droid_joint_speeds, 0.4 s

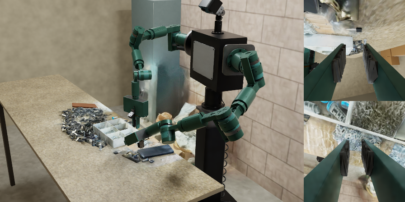R joints -4 100 -30 -58 -77 -62 -128, 409 -63 48, 0 0 -100, 50 -87 0, 18. L joints 20 38 12 -84 43 -12 65, 528 202 94, 35 -74 -58, 91 42 2, 25. Camera 947 1676 862, -32 -88 -34, -94 34 0

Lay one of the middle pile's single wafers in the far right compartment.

[-0.09, -0.04, 0.11, 0.02, -0.15, -0.06, 0.00, 0.78, 0.00, 0.00, 0.00, 0.00, 0.00, 0.00, 0.00, 0.67]
